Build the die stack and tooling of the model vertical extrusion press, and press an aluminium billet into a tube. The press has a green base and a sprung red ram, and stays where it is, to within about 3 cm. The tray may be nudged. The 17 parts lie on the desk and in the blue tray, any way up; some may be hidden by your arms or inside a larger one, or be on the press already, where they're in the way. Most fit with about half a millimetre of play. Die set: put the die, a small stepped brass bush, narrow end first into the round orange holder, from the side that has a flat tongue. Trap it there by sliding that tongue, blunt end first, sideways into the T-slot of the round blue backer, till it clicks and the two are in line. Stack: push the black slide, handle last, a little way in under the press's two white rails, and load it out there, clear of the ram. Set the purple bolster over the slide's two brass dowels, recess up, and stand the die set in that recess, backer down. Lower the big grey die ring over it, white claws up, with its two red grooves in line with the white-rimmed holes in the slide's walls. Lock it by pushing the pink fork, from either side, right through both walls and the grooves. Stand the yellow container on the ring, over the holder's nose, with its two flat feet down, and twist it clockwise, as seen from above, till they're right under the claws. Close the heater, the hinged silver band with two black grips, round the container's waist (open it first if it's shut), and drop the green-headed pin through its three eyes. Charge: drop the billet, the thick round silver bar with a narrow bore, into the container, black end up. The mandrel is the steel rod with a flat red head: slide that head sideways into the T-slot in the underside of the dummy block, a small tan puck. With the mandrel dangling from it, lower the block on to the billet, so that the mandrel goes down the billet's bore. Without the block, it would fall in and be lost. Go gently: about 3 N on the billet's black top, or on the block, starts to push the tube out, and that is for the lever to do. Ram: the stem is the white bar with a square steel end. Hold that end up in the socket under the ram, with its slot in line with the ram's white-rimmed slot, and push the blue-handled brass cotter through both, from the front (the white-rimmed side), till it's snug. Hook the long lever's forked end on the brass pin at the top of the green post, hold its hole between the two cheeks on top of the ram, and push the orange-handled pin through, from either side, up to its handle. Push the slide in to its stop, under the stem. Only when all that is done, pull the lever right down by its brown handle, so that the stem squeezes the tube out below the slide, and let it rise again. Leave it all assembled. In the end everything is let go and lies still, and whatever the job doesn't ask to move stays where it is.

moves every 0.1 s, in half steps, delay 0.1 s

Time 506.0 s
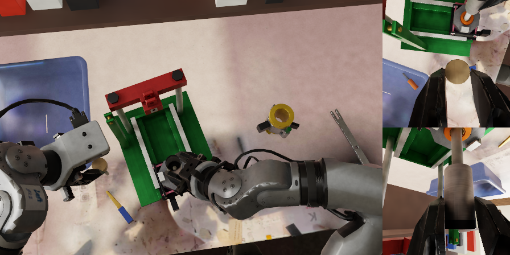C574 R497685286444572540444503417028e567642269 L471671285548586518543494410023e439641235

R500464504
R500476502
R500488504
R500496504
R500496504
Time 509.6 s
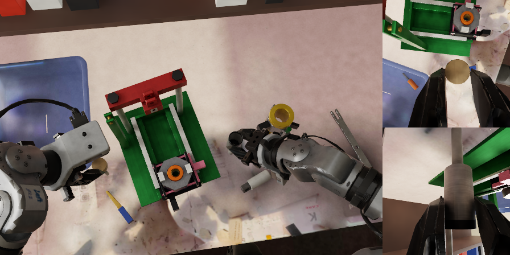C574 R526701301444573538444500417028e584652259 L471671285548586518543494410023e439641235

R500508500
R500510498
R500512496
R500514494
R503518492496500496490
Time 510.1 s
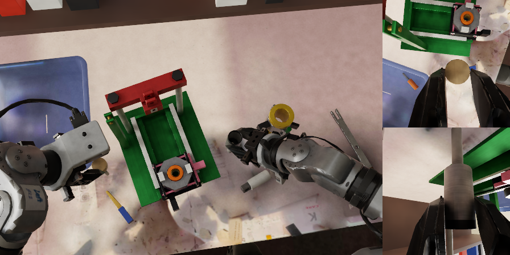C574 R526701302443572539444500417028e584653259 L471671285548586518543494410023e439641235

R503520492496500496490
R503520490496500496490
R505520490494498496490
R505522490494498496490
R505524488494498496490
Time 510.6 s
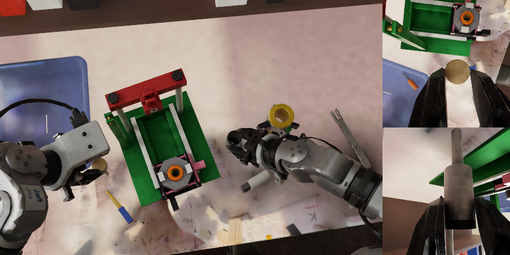C574 R525703302443572539443501418028e584653259 L471671285548586518543494410023e439641235

R507524489494500496490
R507524489494500496490
R507524487494498496490
R507526487494498494490
R507526487494500494490
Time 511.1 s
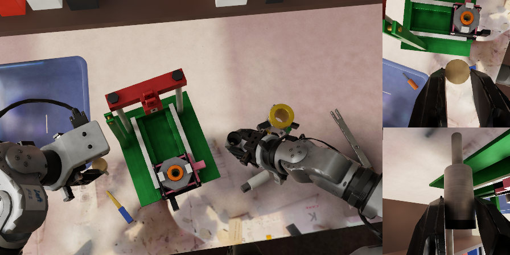C574 R526704302444573539443501418028e584654259 L471671285548586518543494410023e439641235

R507526487493500493490
R507526487492500495490
R507524487492498495490
R507520487492498495490
R507518489494498496490
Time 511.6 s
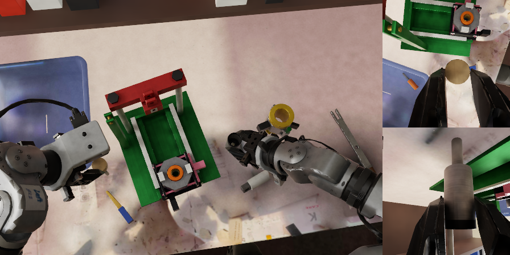C574 R526705302444573539443500418028e584654260 L471671285548586518543494410023e439641235

R507516489494500496490
R507516489494500496490
R507516489494500496490
R505516486494498496490
R505516486494498496490
R507518487494498496490
R507516489494500496490
R507516489494500496490
R507516489494500496490
R505516486494498496490
R505522486494498496490
R505526488494500496490
R505530490
R503528492
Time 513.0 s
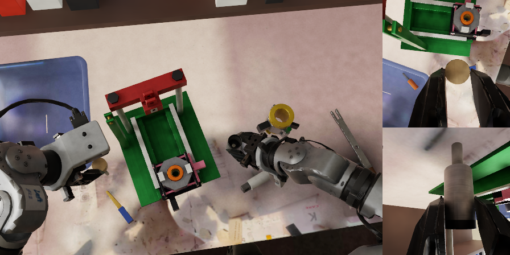C574 R526708301445574538443500418028e584655260 L471671285548586518543494410023e439641235

R502526494
R502524494
R503524492
R503522492
R503518492
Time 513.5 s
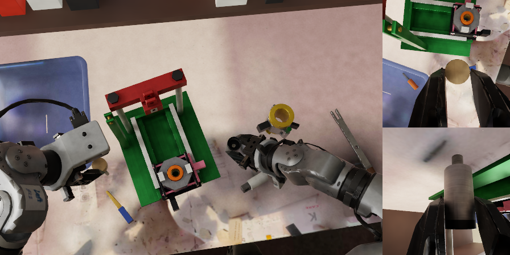C574 R526711301445575538443499418028e584657260 L471671285548586518543494410023e439641235

R503518492
R503518492
R502518494
R501518492
R501520492
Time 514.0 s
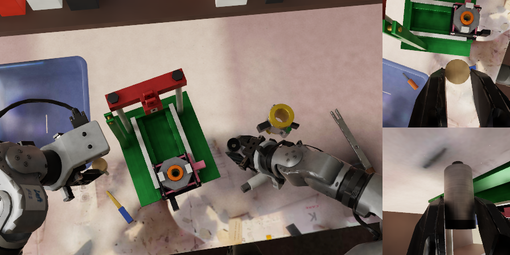C574 R526713301445575538443499418028e584658261 L471671285548586518543494410023e439641235

R503516492
R500516494
R502516494
R502518494
R503520492
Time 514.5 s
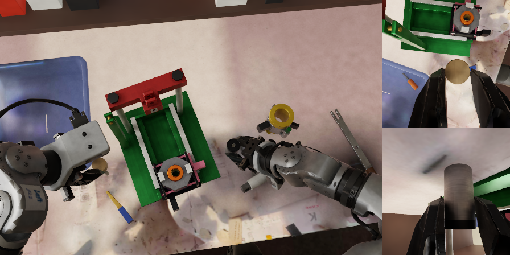C574 R526714301445574538443499418028e583659261 L471671285548586518543494410023e439641235

R503522490
R505524490
R505524488
R507522487494500496490
R507522485494500496490
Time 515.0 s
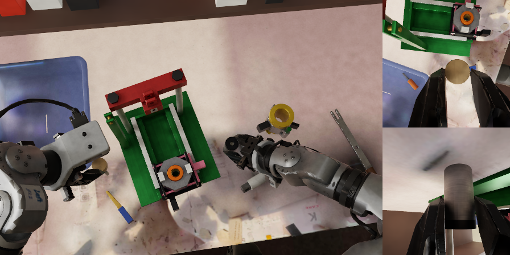C574 R525714302444573539443500418028e583659261 L471671285548586518543494410023e439641235

R507522485494500496490
R509524485494500494490
R509524485493500493490
R509522485493500493490
R509522485493500493490
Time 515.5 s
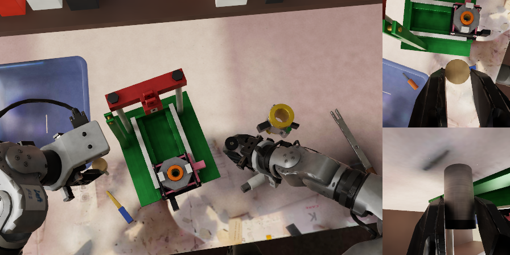C574 R525714302443572540443501418028e583660261 L471671285548586518543494410023e439641235

R509524485493500493490
R509524485493500493490
R509522485493500493490
R507522485493500493490
R509522485493500493490
R509524483493498493490
R510526481493498493490
R510528481493500493490
R512528479493500493490
R512528481493500493490
R512528481493500493490
R514528481491500493490
R512528481491500493490
R512528481491498493490
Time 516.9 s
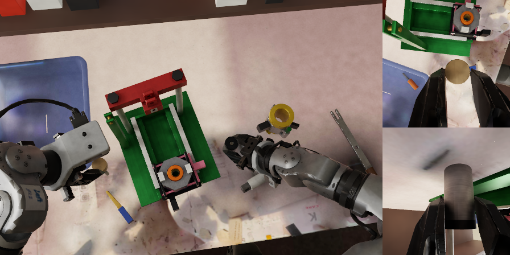C574 R525714302443572541443501418028e584660261 L471671285548586518543494410023e439641235

R512528479491498493490
R512528479491498493490
R512528481491500493490
R512528481491500493490
R512528481491500493490
R512528479491500493490
R512528479491500493490
R512528479491500493490
R512528481491500493490
R509520487494500496490
R504510494496500498490
R500500498500500500490
R500502498500500498524
R500504498498500498524
R500504498498500498521
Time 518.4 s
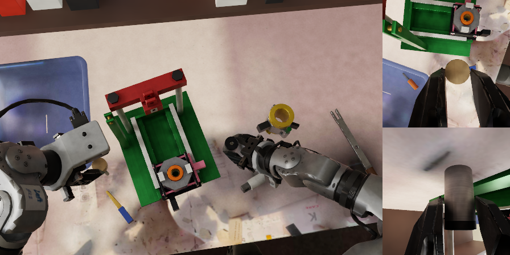C574 R526715302444573540443501418046e584660261 L471671285548586518543494410023e439641235

R496498498
R496498498
R494496500
R496496500
R494496500
R494496500
R496496500
R494496500
R494496500
R496496500
R494496500
R494496500
R496496500
R494496500
R494496500
R496496500
R496496500
R498490498
R500486496
R507474493
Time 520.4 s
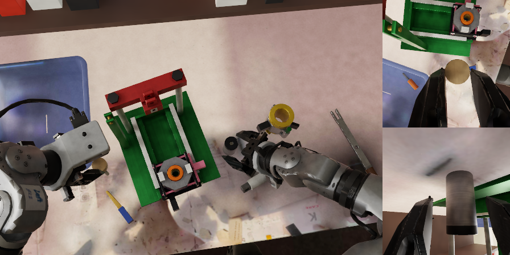C574 R527715302446574540442502419051e584659260 L471671285548586518543494410023e439641235

R507464489
R511454485
R512450481
R512448481
R508446481
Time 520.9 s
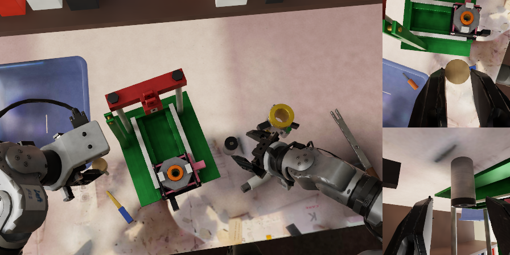C574 R531706300446573542441503419051e587654256 L471671285548586518543494410023e439641235

R511452489502498504521
R516456497502498504521
R525472516502498504512
R530482532502500504500
R554492552
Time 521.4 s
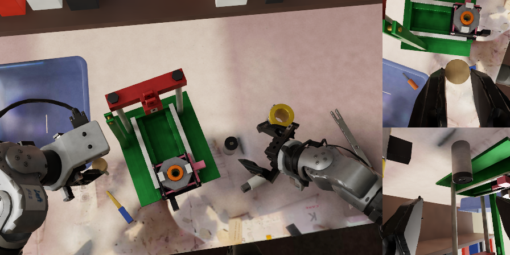C574 R536699300444572540442500419070e589650251 L471671285548586518543494410023e439641235

R571496562
R582500555502502500500
R583498547
R568500533502502498500
R554502526
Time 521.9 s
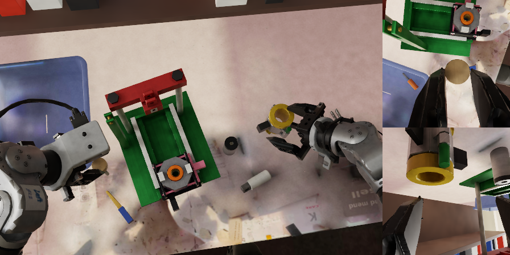C574 R552699311444572542440500420070e589651252 L471671285548586518543494410023e439641235

R525512518
R505518516
R495514510
R498504506
R502498504
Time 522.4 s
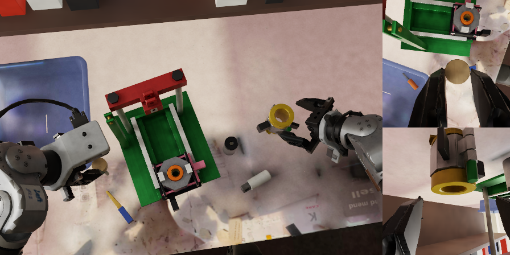C574 R554702313444572541440500420070e588653253 L471671285548586518543494410023e439641235

R502498504
hold
hold
hold
hold
hold
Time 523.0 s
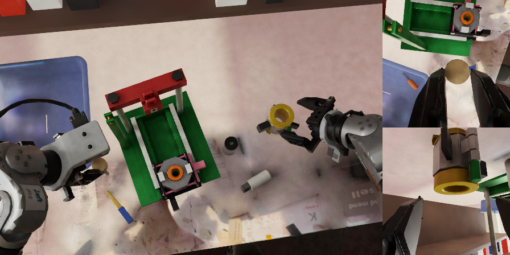C574 R554702313444572542440500420070e588653254 L471671285548586518543494410023e439641235

hold
hold
hold
R496506502
R494510504
R494512506
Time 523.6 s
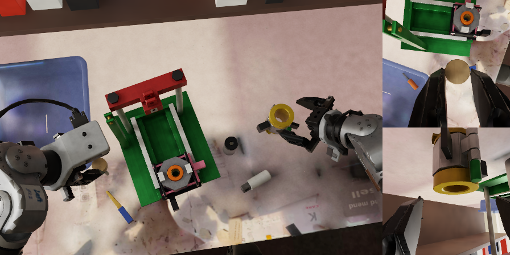C574 R553702314444572542441500419070e588653254 L471671285548586518543494410023e439641235

R496510506
R498510504500500498500
R498510504
R498510504
R498510506500498500500
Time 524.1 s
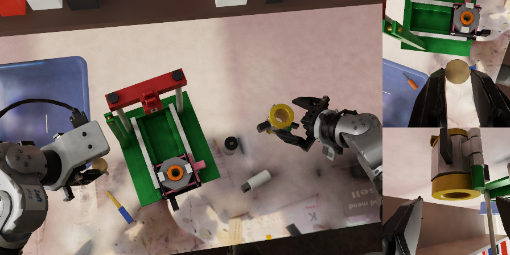C574 R552705315444572541441501419070e587654256 L471671285548586518543494410023e439641235

R498510506e491494511
R498508504e491490509
R500510500
R498512500498500500500
R496508506
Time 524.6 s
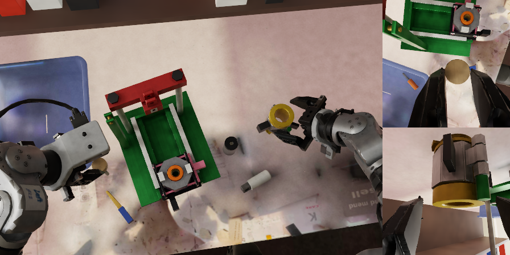C574 R552707315444573541443502418071e586654257 L471671285548586518543494410023e439641235

R496506506
R496504506
R500504502
hold
hold
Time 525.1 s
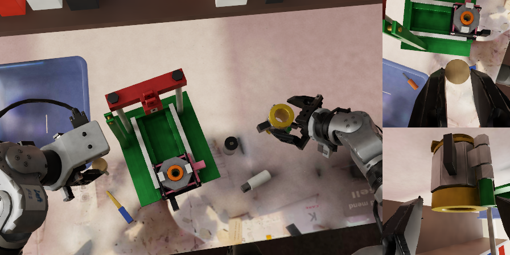C574 R551708316444573540443502418071e585655258 L471671285548586518543494410023e439641235

hold
hold
R500500500500500500460
R500500500500500500460
R500500500500500502460
R500500500500500502460
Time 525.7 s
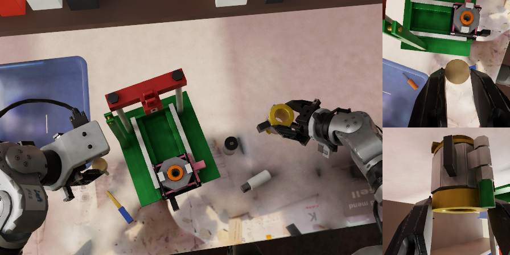C574 R551708316444573541443502418050e585655258 L471671285548586518543494410023e439641235

R500500500500500500460
R500500500500500500460
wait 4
R500482500
R500462502
R492438501
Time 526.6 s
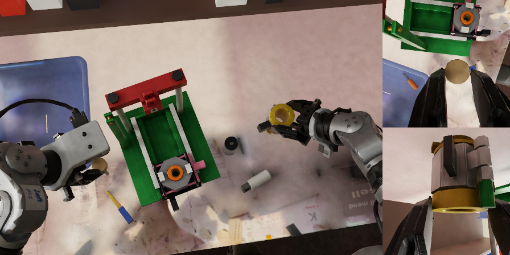C574 R552706316445573541442502418050e585654258 L471671285548586518543494410023e439641235

R484424503502498504490
R458430499501496508490
R438440499501494510490
R404448494501492514490
R382452493503488516490
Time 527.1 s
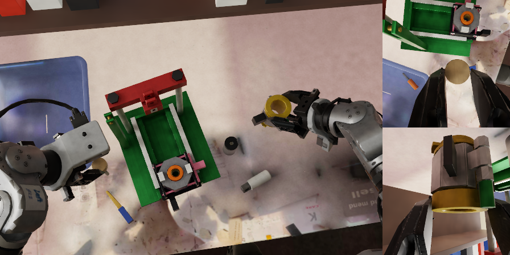C574 R543694316442571540444501417050e584649258 L471671285548586518543494410023e439641235

R364452475501484516490
R361448463501480512490
R362450441499476508490
R368454425498472504490
R385462409498470498490
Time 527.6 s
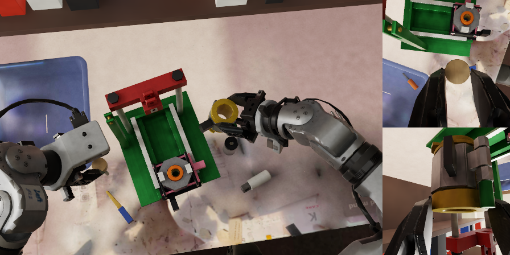C574 R515686308432567530457497410050e577646264 L471671285548586518543494410023e439641235

R398468402501468492490
R423480406503470488490
R441488411503472488490
R463502435505480490490
R472512450504484494490
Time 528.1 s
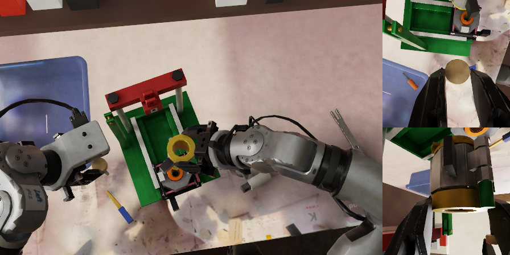C574 R499683289433572517477500403050e570642268 L471671285548586518543494410023e439641235

R484522473504490498490
R489526487
R494516498
R496506502
R496496502
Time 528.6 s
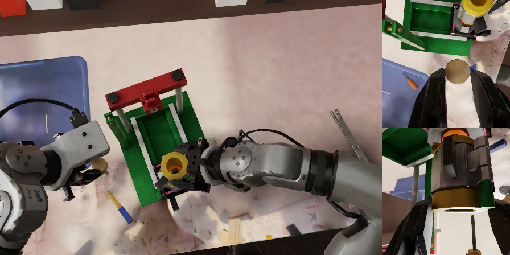C574 R498687286433573514480501402050e569643269 L471671285548586518543494410023e439641235

R496496500
R496496500
R496496500
R496496500
R496496500
R496494500
R496496500
R498496500
R498496500
R498496500
R498500500
R498504502500500498490
R498506502
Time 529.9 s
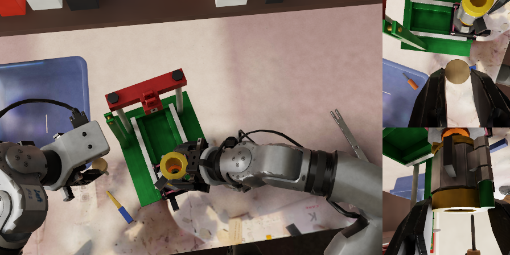C574 R497688286433573514481501402050e569644269 L471671285548586518543494410023e439641235

R500508502
R502506504
R500508502
R498506502
R498504502
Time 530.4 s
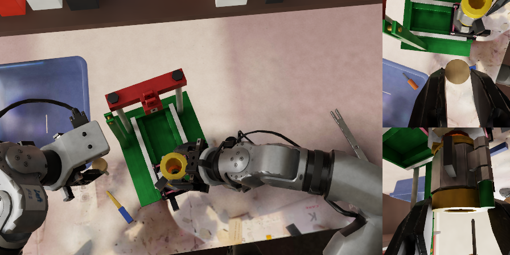C574 R497689286434573514480501402050e569644270 L471671285548586518543494410023e439641235

hold
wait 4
R500502500
R500504500
R500504498
R500504498
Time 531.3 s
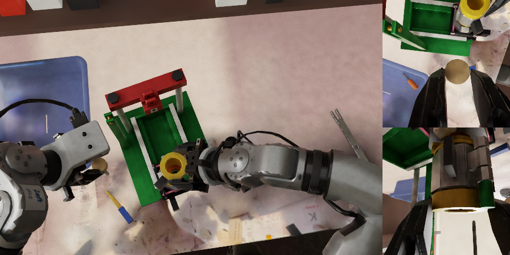C574 R497690286433573514481501402050e569645270 L471671285548586518543494410023e439641235

R500504498
hold
R500504500
R498504500
R500504500
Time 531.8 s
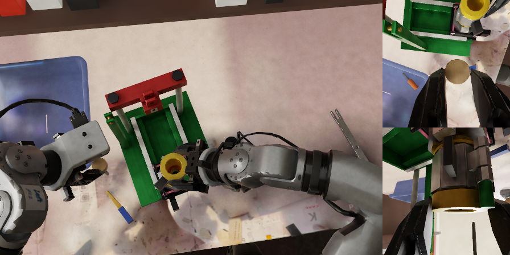C574 R497691286433573514481501402050e569645270 L471671285548586518543494410023e439641235

R500506498
R502506500
R502506498
R502506498
R502506498
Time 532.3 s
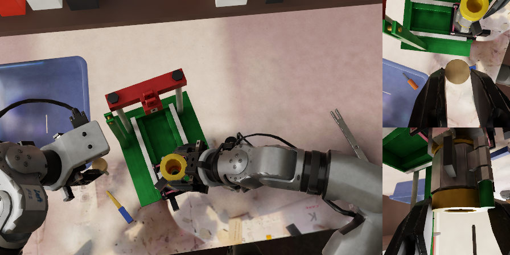C574 R497692286433573515481502402050e569646270 L471671285548586518543494410023e439641235

R504508498498500498490
R504508496
R504508496
R504508496
R504508496
R504506496
R504508496
R504506496
R504506496
R504506496
R504506498
R504506498
R504506498
R504506498
R504506498
R504506498
R504506498
R504506498
R504506498
R504506498498510498490
R504504500500520498490
R504504500500530498490
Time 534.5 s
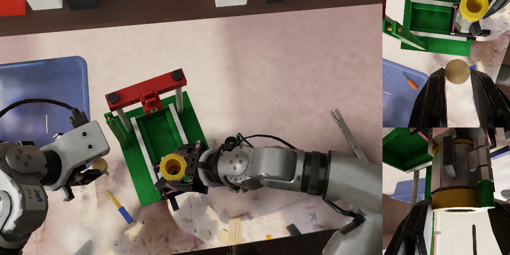C574 R497692286433573518476502403050e569646270 L471671285548586518543494410023e439641235

R504504500500532498490
R504506500498532498490
R504506500498530498490
R504504500500530498490
R504504500500530498490
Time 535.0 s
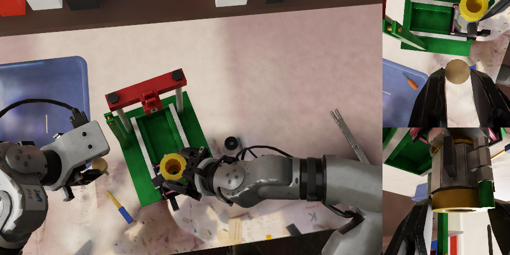C574 R497692286439572533455502411050e568646271 L471671285548586518543494410023e439641235

R504504500498532498490
R504506500498534498490
R506506500498538498490
R506504500498540498490
R506504500498540498490
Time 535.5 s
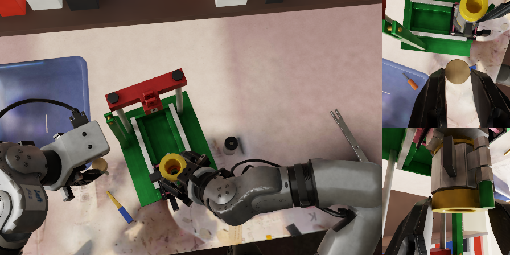C574 R497692286450572547434503425050e564648273 L471671285548586518543494410023e439641235

R506504500498538500490e475526516
R506504500498536500490e475528514
R506504500498532500490
R506504500498520498490
R504504500498510500490
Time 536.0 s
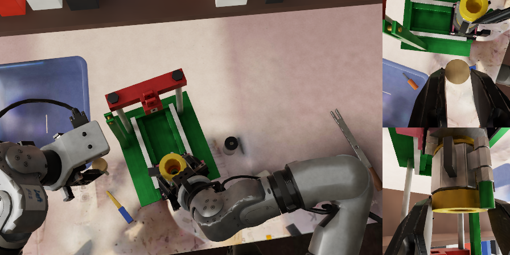C574 R497692286462572558418503442050e559651275 L471671285548586518543494410023e439641235

R504504500
R504504500
R504504500
R504504500
R504504500
R504504500
R504504498
R504504498
R502502498
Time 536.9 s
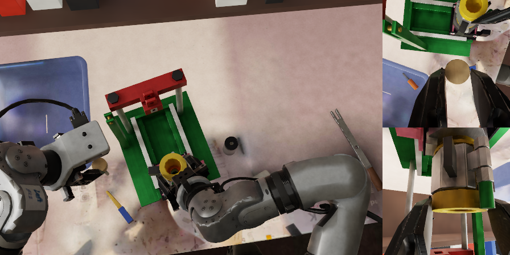C574 R497692286462572558418502443050e559651275 L471671285548586518543494410023e439641235

R502502500
R502502500
R502504500
R502502498
R502502500
R502504500
R502504500
R500500502
R498498504502500500490
R498498504502500500514
R498498504502500500514
R498498502502500500512
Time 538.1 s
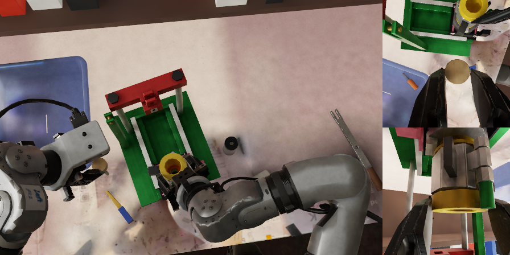C574 R497693287463573558417503444060e559651276 L471671285548586518543494410023e439641235

R494494500
R494494500
R494492500
R494492502
R494492502
R494490502
R494490502
R494490502
R494490502
R494490502
R494492502
R496492502
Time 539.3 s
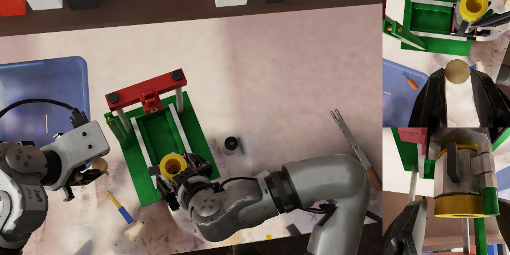C574 R497693287464573558417503444062e559652276 L471671285548586518543494410023e439641235

R496494502
R498494500
R498494500
R498494500
R498496502
R498496502
R498496502
R498496500
R498496500
R498496500
R498496502
R498492498
R500488496
R505480490
R509474487
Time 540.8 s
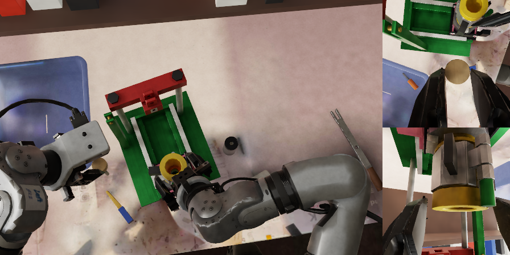C574 R497691287462571559418503443062e559651275 L471671285548586518543494410023e439641235

R512466481
R514462477
R513468491496502500500
R509478507
R512486531492500501491
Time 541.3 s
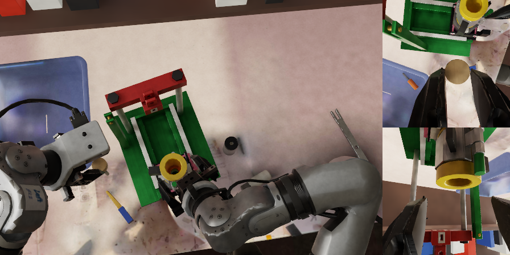C574 R499683285463571559417503444062e563646273 L471671285548586518543494410023e439641235

R512488547492498505491
R523498544493490511494
R530508530495482514500
R549518518503470518500
R559522511506460521500
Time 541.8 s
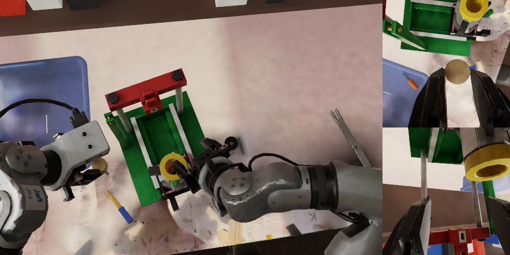C574 R506683293451570552422492438054e574647266 L471671285548586518543494410023e439641235

R574530504511454517500
R574534498513450513500
R574550508516460501500
R569560520517470491500
R552562528515482487500
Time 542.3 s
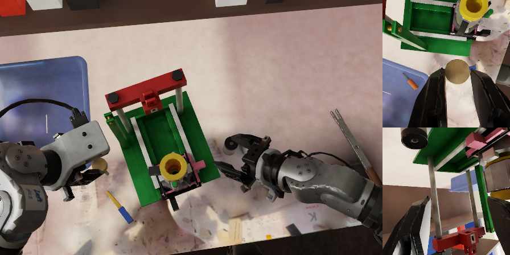C574 R523694295433562541443492418054e588652253 L471671285548586518543494410023e439641235

R548562532513492485500
R526550526511496489500
R513542519507498493500
R503524510
R504512504
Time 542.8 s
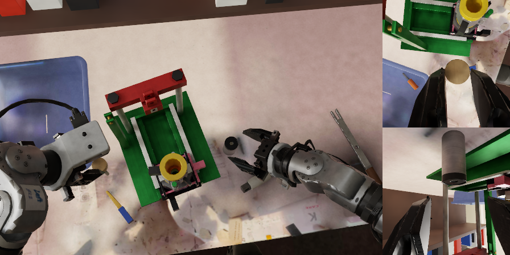C574 R529704299436564542447502415054e589655253 L471671285548586518543494410023e439641235

R502504500
hold
hold
R498508502
R496512504
R494514506
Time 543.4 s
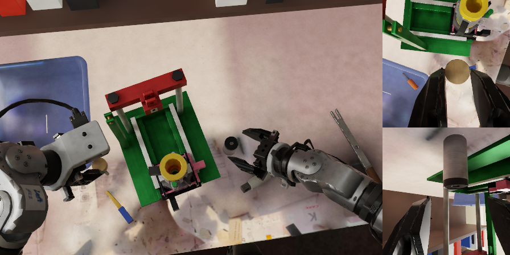C574 R528705300436564542447502415054e588656254 L471671285548586518543494410023e439641235

R496512506
R498510504
R498510504
R498510504
R496510506500502502500
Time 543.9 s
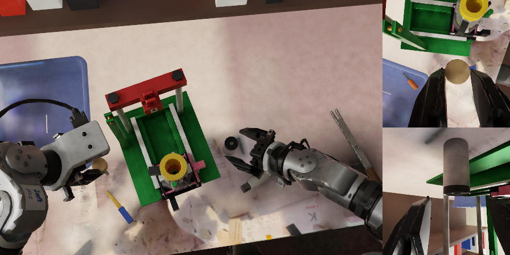C574 R527707300436564542447502415054e587658256 L471671285548586518543494410023e439641235

R496510506
R496510506
R496510504
R498508504
R498508502
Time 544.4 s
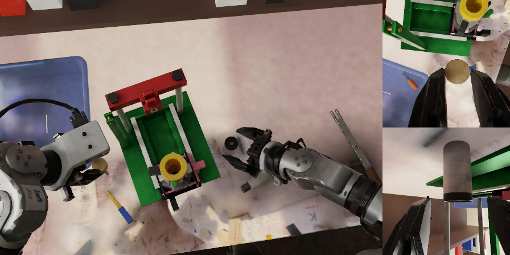C574 R526709301436564542446502416054e587659257 L471671285548586518543494410023e439641235

R498508504
R498506502
R498506504
R500506502
R500506502
